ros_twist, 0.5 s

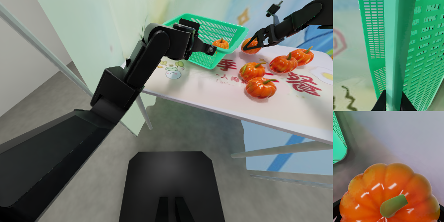R 723 -398 42, 45 35 -82, 43 -89 -14, 83. L 653 -70 104, 86 -40 -32, -25 21 -95, 13. Base. Camera 218 28 288, 50 0 -87, -1 -100 0

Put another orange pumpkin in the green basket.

right_twist: {linear: {x: -0.003, y: -0.002, z: 0.204}, angular: {x: 0.03, y: -0.09, z: -0.07}}
right_gripper: {position: 0.078}
left_twist: {linear: {x: 0.000, y: 0.000, z: 0.000}, angular: {x: 0.00, y: 0.00, z: 0.00}}
left_gripper: {position: 0.009}
cmd_vel: {linear: {x: 0.000, y: 0.000}, angular: {z: 0.000}}
